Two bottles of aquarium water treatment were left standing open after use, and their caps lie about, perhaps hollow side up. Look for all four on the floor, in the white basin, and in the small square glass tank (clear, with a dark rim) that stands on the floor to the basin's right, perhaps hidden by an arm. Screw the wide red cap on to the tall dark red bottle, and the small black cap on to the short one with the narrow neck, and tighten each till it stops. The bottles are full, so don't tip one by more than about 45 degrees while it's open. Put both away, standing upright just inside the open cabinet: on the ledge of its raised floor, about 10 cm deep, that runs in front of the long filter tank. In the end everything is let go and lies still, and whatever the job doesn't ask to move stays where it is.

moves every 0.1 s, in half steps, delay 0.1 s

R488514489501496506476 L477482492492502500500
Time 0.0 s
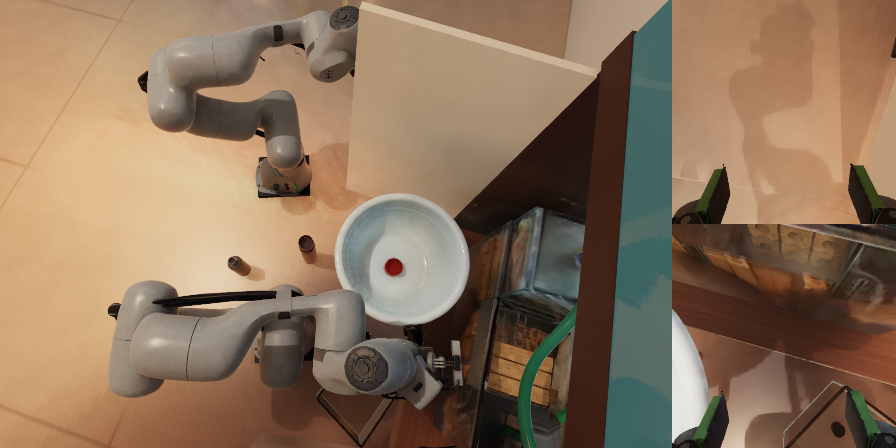C573 R555731238549587501502500400087e404689249 L547731419548588503502502400088e398688397

R476528478500492510476 L455464483484506500500
R467540467500488516477 L434444476478508499500
R471534468499490514493 L439442473479508495500
R469534466497490514500 L430434467475512492500
R468536462496490516500 L423434461473516494500
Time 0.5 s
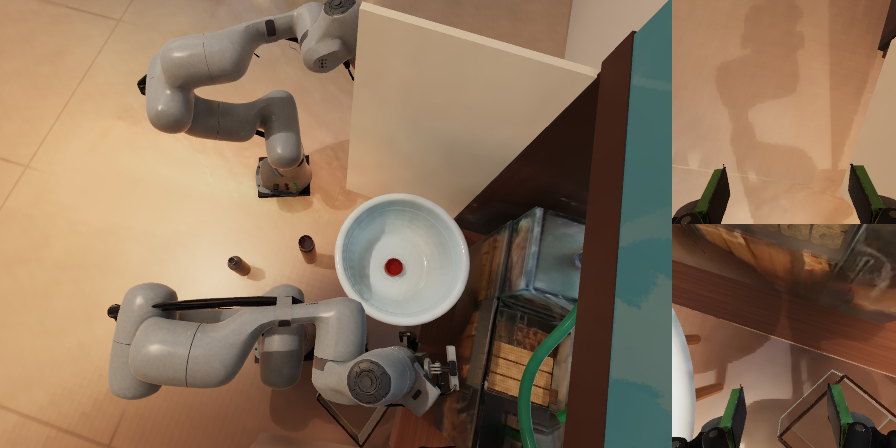C573 R551736236543590505506502400063e404689248 L540727419546589497502495400088e395691398

R463542458496490518500 L415430459471520493500
R470534462497492514500 L432440465475518492500
R472536462497490514500 L432440465475518494500
R470538460496490516500 L426440464474520496500
R467544455496488518500 L419436462472522497500
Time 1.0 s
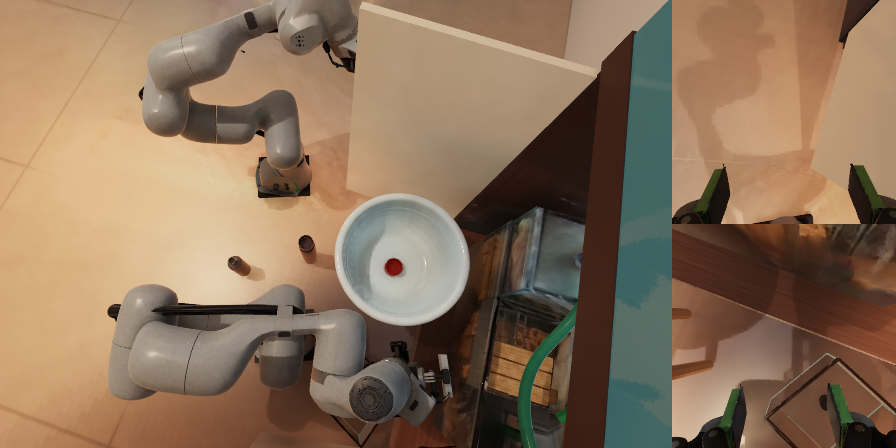C573 R545742231536593507512503401063e404689247 L528718415545587482496481402088e389700400

R474536463496492516500 L434444468478520497500
R474538463496492516500 L430442465478522497500
R472540461496490516500 L425442462478524499500
R469546458496488518500 L418436458475526500500
R474538463496490516500 L432444465480522499500
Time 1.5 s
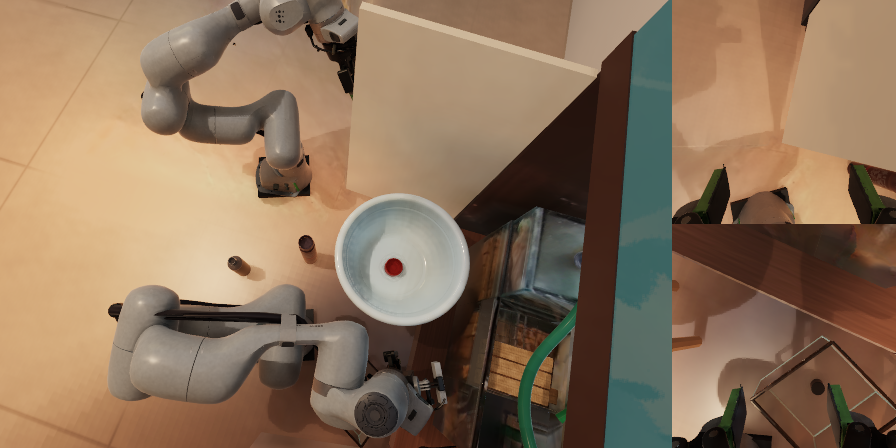C573 R540749226528596508517504402063e405688247 L516709411540585467488469406088e386704403

R476538463496492516500 L431444461480522499500
R474540463496490516500 L429444452481524502500
R470546460496490518500 L421440444480528506500
R475538465497492514500 L435450454483522502500
R475540467497492514500 L435450454485522505500
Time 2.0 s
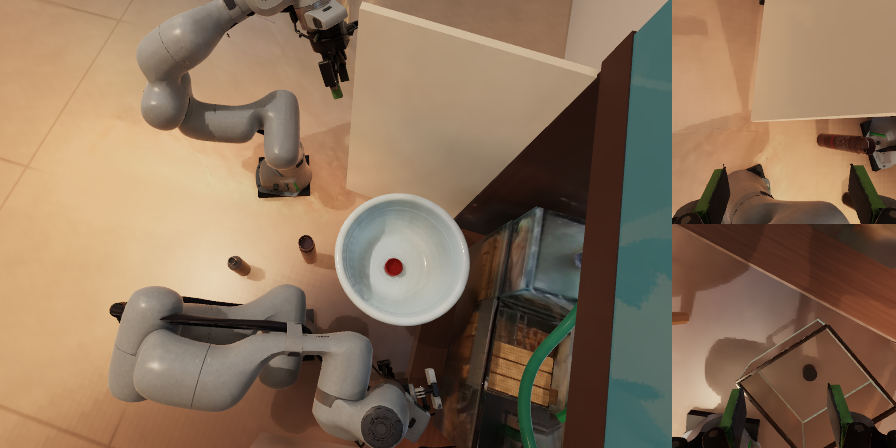C573 R536755221520598509522505403063e407685246 L505701404532583455478460411088e386705408

R473542467496490516500 L430448448486524509500
R471548464498490516500 L421444442485526511500
R476540470499492514500 L437450452489520510500
R476542470497492514500 L437452452493520511500
R476544470496490516500e526478488 L432452449497522514500
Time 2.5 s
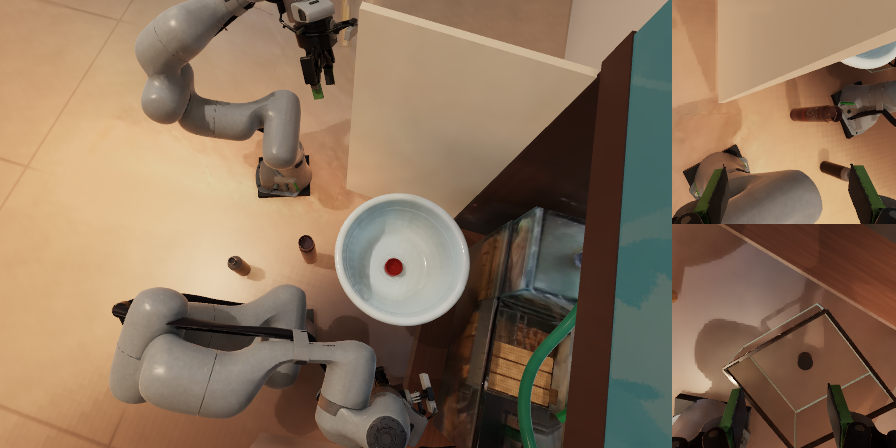C573 R533762217513599510526507404063e410682245 L494694397521582446469453417088e386705412

R475548467496490516500e528478486 L423448443498526516500
R480540473497492512500 L441454453499520512500
R483542477497492512500 L441454455503522513500
R485544478497490512500 L435452452506524516500
R485550478497490514500 L424450447510528519500
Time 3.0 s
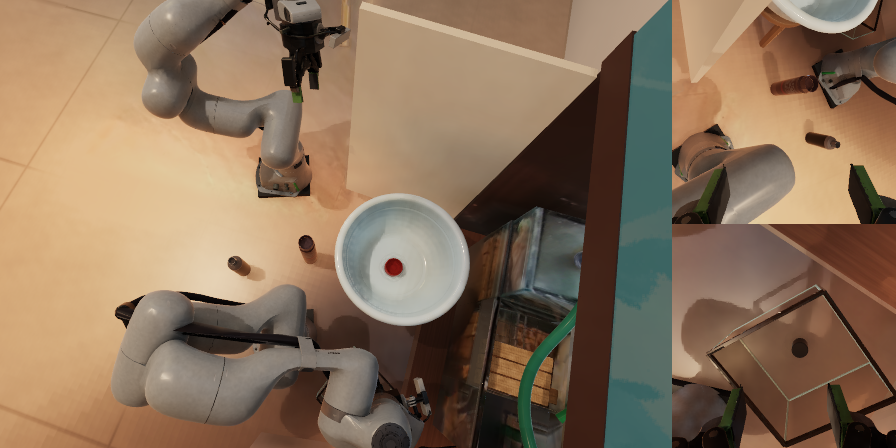C573 R528769213505599510529508405063e414679244 L482688389508583445461452421088e388704416

R490540481498492510500 L444458460507522514500
R491548479498490510500 L444458458513524515500
R489554477497488512500 L437458452517528516500
R490550481498490510500 L443462456517524516500
R488560481497490512500 L451462447523528518500
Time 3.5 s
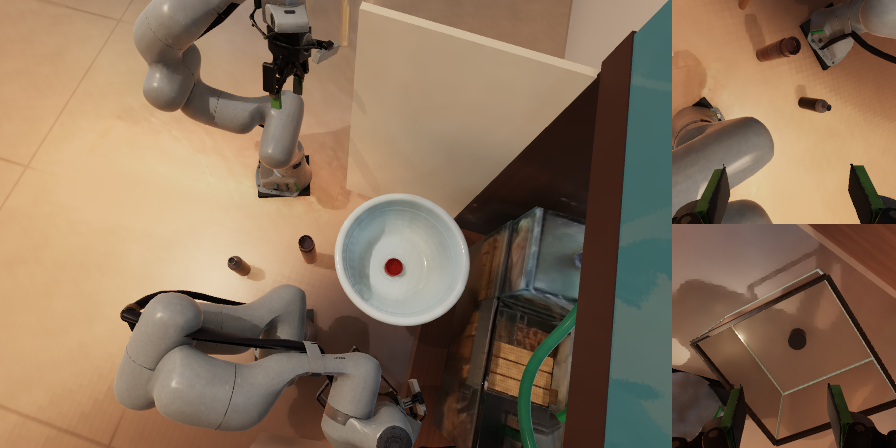C573 R525777210498599511533511406063e419676243 L471683381494588452453455424088e391698419

R488566481497488512500 L458464443526530519500
R486574482497488512500 L466468436532534522500
R485578484497490512500 L473470432536534523500
R487576487498492510500 L482474430540534524500
R489574487496494507500 L488476429542534522500
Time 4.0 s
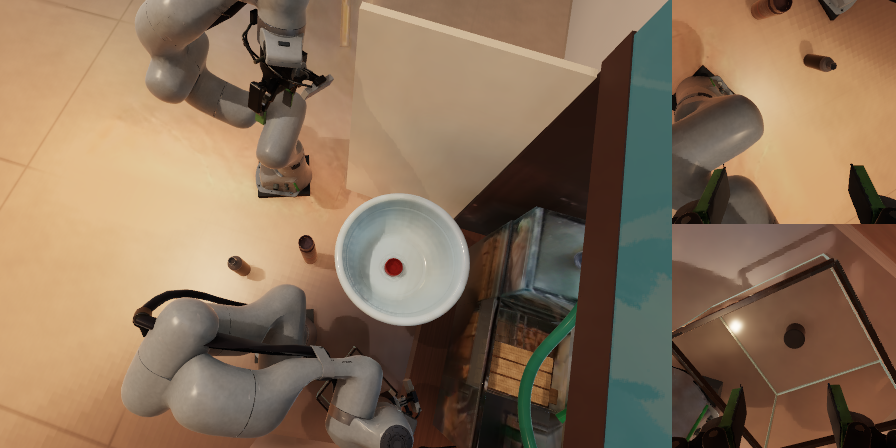C573 R523788208492599510536513408063e427671240 L464681371478594473443465426088e400688419

R490572489497494505500 L494480429542532522500
R490570489497494503500e557478477 L498484430544530521500
R491566494e555482476 L502492431545528517500
R493562496 L504496433548528514500
R495556497 L504502433550526506500
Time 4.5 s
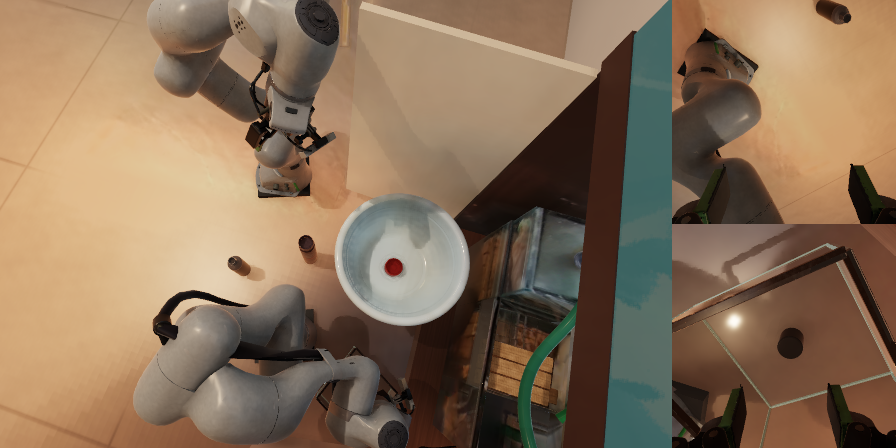C573 R521800207490599510537513408063e437667237 L463681356465593504432477430088e415674413

R493552496 L502506433551526502500
R493546496 L496512431553526494500
R493540496 L492516430552524490500
R495530497 L483520432550522481500
R497520497 L479524433545522476500
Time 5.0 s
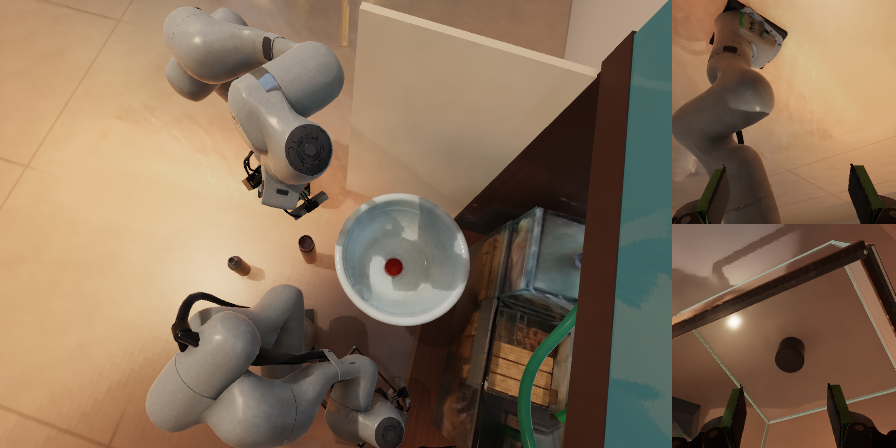C573 R520808208490599510537513408063e444665235 L462687341469587539422500438088e429666402

R499512498 L485510457531516481500
R500508498 L478514462526514475500
R500506498 L474520461524512469500
R499506498 L480516471516510475500
R498506500 L469526468514510468500
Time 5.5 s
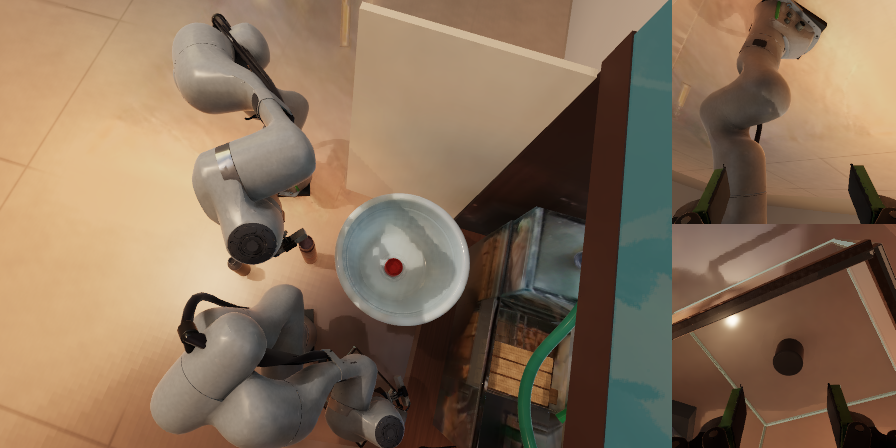C573 R520809207489599509538513408063e447664235 L456694332487580559418525449088e437664394

R498504500e496502491 L467534467511510463500
Re494504490 L474526473507508469500
L467536476504510464500
R502498500 L464544477503508460500
R504496499 L473540483502506466500
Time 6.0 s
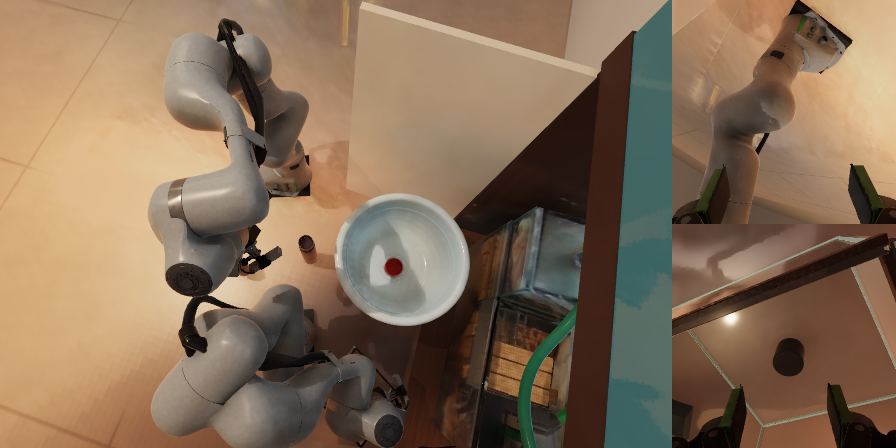C573 R519811207489599509539513409063e447664234 L449701327507576564422544456088e437664391

R504496499 L467552484501506463500
R504496499 L469560484497506460500
R502496499 L477552486496504464500e449516506
R502496499 L475558486491504461500e433522513
R502496499 L474562481485504457500
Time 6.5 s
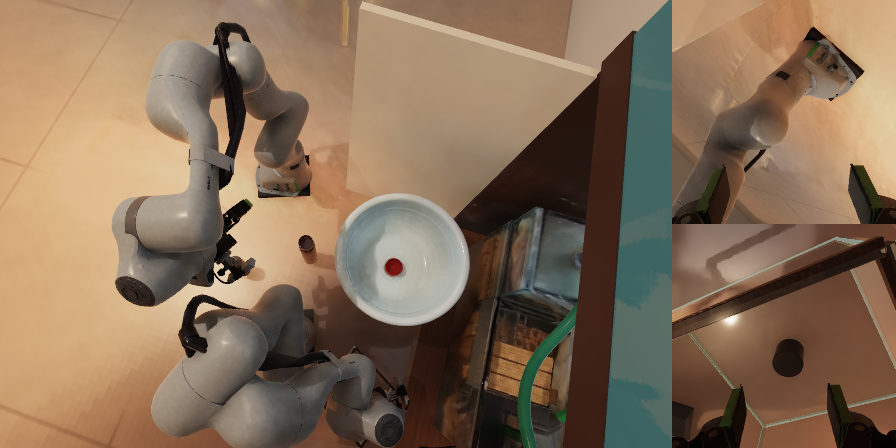C573 R519810207489599509538512409063e447664233 L440711323526573563430559460088e433665391

R502496500 L481554483487502460500
Re485506492 L479556485484504457500
Re486506490 L481554483482502457500
R499496504 L484552482481502458500
R499496504 L495534488486502466500
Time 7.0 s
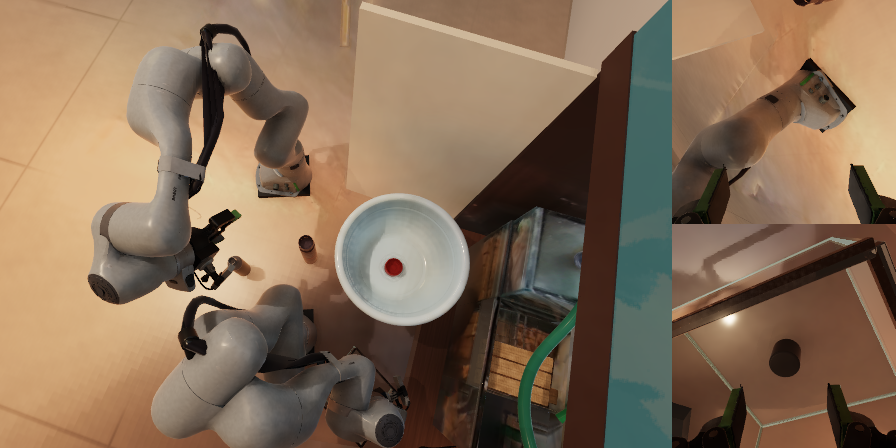C573 R520811207489599508538512408063e447665233 L433722319541573555440567456088e425668393

R497496503 L498528489487502470500
R498496501 L503522488488500474500
L503522488487500476500
L502520490489500477500e442534519
L502516492489500479500e444534518
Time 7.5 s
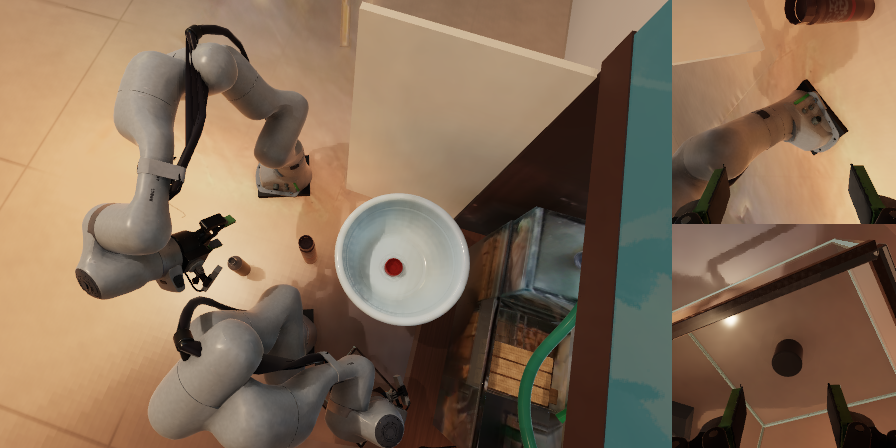C573 R520810207489599509538512408063e445665232 L429729317550571549447570452088e417672396

L502514492491500479500
L501514494490500481500
L499514494490500481500
Re494504492 L501514494490500483500
Re494504492 L503508497493500486500
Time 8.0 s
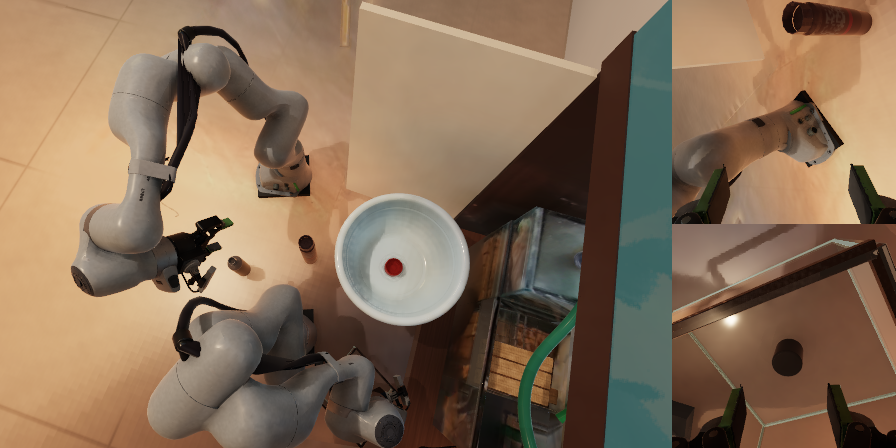C573 R520810207489599509538512408063e445665232 L428732316555570546451572450088e413674397

L504504499495498488500
L506500499496498491500
L506500499496498491500
L506500499496498493500
L506500499496498493500
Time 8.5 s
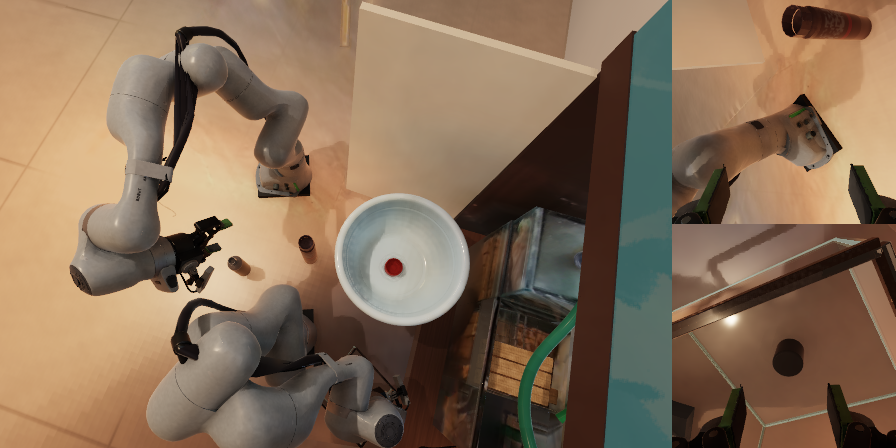C573 R519810207489599509538512408063e444666231 L427732316557569545453572450088e412675398

L506500499496498493500
L506498499496498493500
L506498499
hold
hold
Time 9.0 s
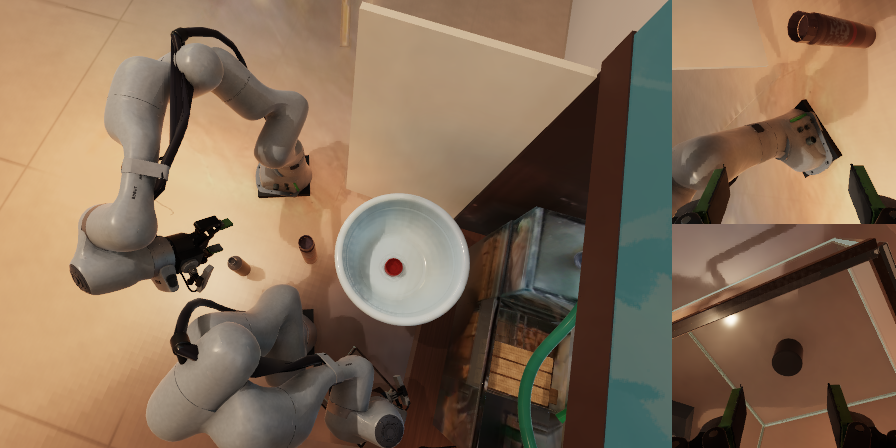C573 R520810207489599509538512408063e444666231 L428732316559567544457573447088e409677399

hold
L498502501503502505500
L498502501503502505500
L496502501503502505500
L496502501
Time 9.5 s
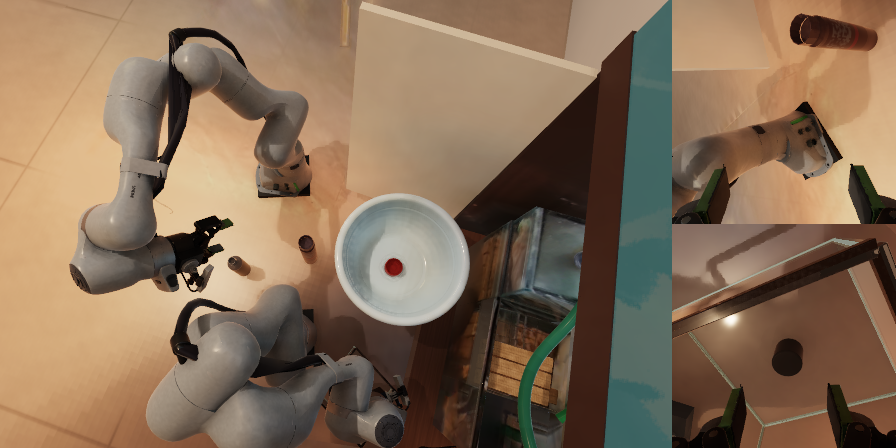C573 R520810207489599509538512408063e444666231 L429732316560567544457573447088e408678399

hold
hold
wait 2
R498516500499502498500 L483524494490502491500
R496532501497502495500 L466548488480506481500
R496536501495500495500 L465552490480504479500
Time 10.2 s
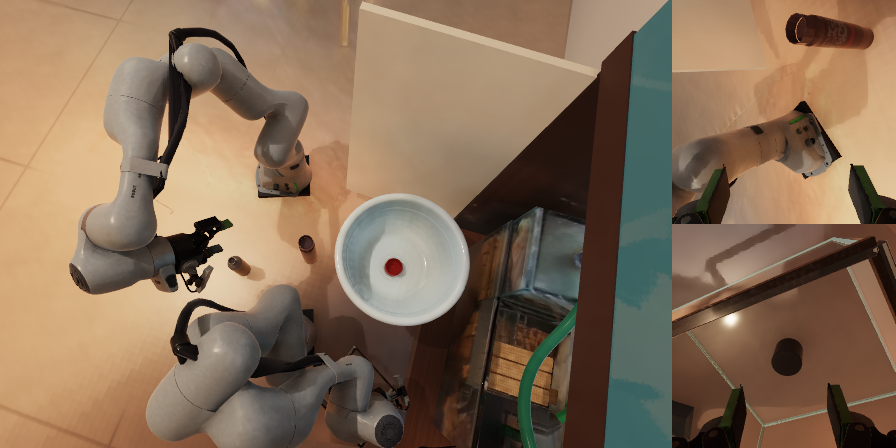C573 R519810207489599509538512408063e444666231 L428733315559568543456573448088e408678399

R493546504495500495500 L458562494474504469500
R488554505493500494500 L457568492467504465500
R489550502493500496500 L467556492471504468500
R485550501492500498500 L465560494467504467500
R486550499492500500500 L461564491463504466500
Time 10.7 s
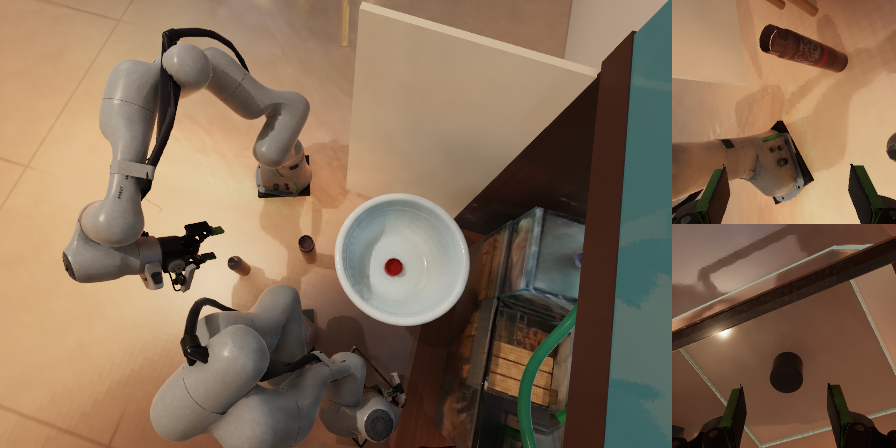C573 R520815208496600507538508408063e448665231 L420745313570565530462569439088e401684405

R488542497492500500500 L469552493468502472500e440574543
R487542495492500500500 L466556494464504471500e439582549
R487542495492500500500 L465562494460504468500
R487536495494500501500 L470550495465504473500
R486536497494500501500e578496502 L467558498463504473500
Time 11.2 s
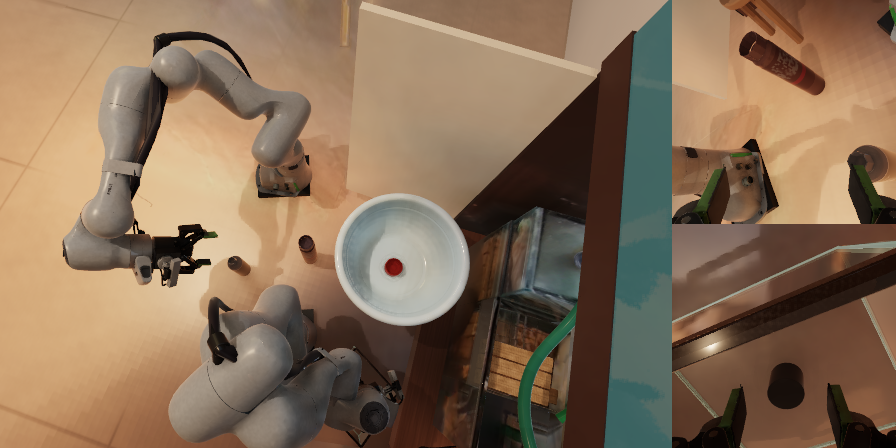C573 R520820208498600504538505408063e458663231 L413756311580559515469561427088e393694412

R487534495e577498504 L466564498459506472500
R489528495 L473552500466504478500
R489524495496500499500 L471560501463506475500
R487522493 L468566503457506473500
R487520493 L475552502464506479500
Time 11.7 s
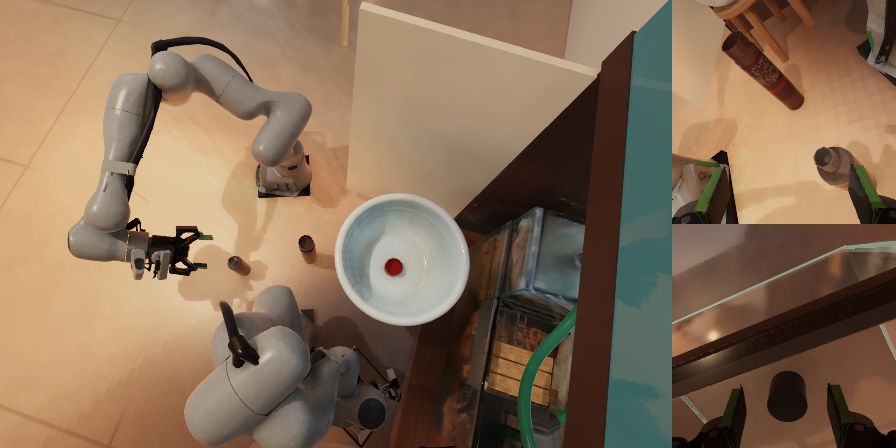C573 R520823209499600503539503408063e464663230 L406767310587550502473550417088e387706419

R485518492 L476560505460508476500
R487514493 L476566507457508475500
R485512492 L480554506464506479500
R488512491 L484562508460508476500e486610550
R488512491 L484570508457510475500e490620551
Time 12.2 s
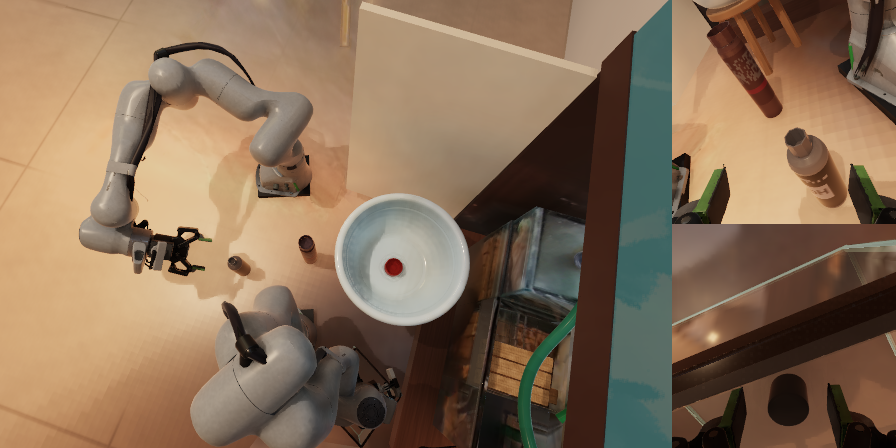C573 R520824209499600503538503408063e467663230 L402778311591539490475536410088e383718424

R487512493 L486556507463508481500
R487510493 L487558509462510479500
R493506496 L489556510461510481500
L487556509463510483500e502568525
R503498503 L488542507472508487500e503540515
